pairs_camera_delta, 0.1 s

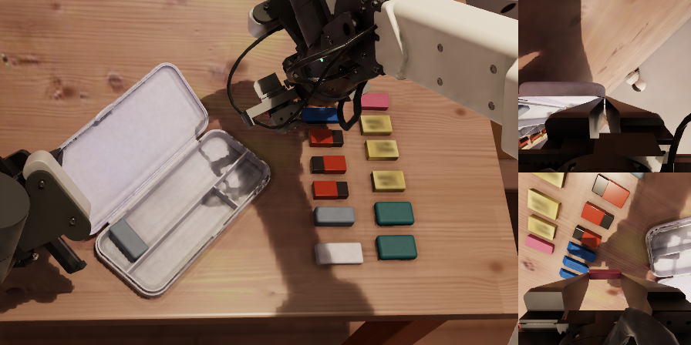R 45 -77 775, -19 17 97, -86 44 -25, 43. L -205 -15 682, 16 -54 83, -50 -77 -40, 2. Camera 696, 15 -46 -88

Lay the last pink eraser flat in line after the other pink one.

R: position x=+25 y=-18 z=+13 rotation rx=+5.9 ry=-0.1 rz=+6.5 grip=-7 | L: position x=+0 y=+0 z=+0 rotation rx=+0.1 ry=+0.0 rz=+0.1 grip=-2
